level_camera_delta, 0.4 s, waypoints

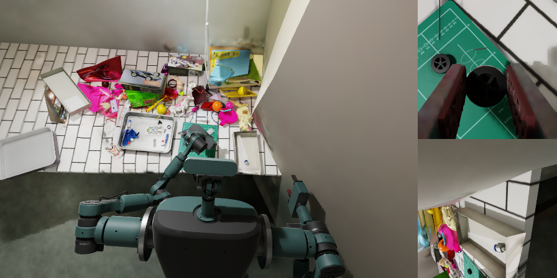R 427 1150 176, 5 65 76, -4 76 -65, 86. L 23 1226 456, 36 88 32, 66 0 -75, 22. Camera 1324, 1 94 34, 100 -1 0

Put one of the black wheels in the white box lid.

R500501500500500500500 L620520420497521502478
